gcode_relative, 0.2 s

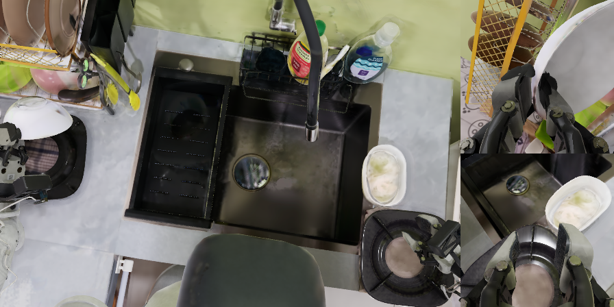R 289 -371 150, 53 69 -49, 79 -61 -1, 40. L 367 502 241, 93 -11 35, 28 -41 -87, 4. Camera 161 14 1166, 23 3 -97, 14 -99 0

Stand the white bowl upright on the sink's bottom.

T1 G91 G1 X0.0 Y0.0 Z0.0 A0.0 B0.0 C0.0 S39.7
T2 G91 G1 X-7.4 Y-23.9 Z-8.0 A-18.3 B4.8 C-6.3 S0.0
